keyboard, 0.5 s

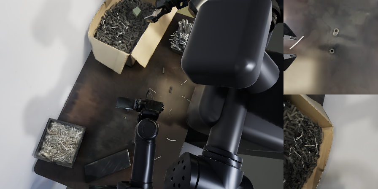R 14 686 565, -80 59 10, 10 -2 99, 107. L 9 880 135, -10 100 2, 18 0 98, 26. Camera 953, 0 97 25, 100 0 0

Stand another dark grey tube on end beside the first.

L> d28 f12 w21 k1 q12 l16
